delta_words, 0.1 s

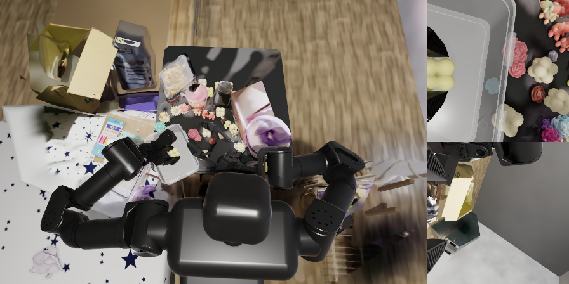R -74 855 322, -82 7 56, 45 -53 72, 72. L -180 1138 331, 39 88 26, 56 0 -83, 44. Camera 1177, 0 95 32, 100 1 0

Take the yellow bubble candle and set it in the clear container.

R right 0 open 1 L left 1 down 4 away 2 tipaway 0 close 16
